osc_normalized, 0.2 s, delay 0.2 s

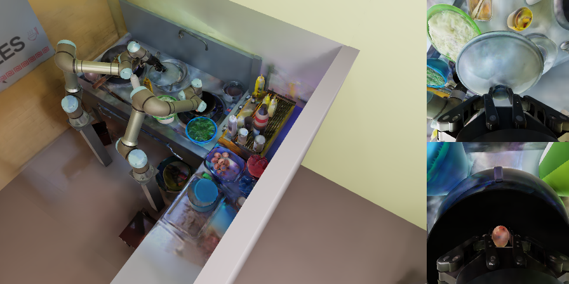R 666 -320 47, 0 0 -100, -5 100 0, 41. L 629 -13 335, 48 -31 -82, 55 84 0, 41. Camera -435 -1386 1998, 41 34 -85, 64 -77 0

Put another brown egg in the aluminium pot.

[0.002, 0.002, -0.005, 0.000, 0.000, 0.000, 0.08, 0.000, 0.000, 0.000, 0.000, 0.000, 0.000, 0.99]
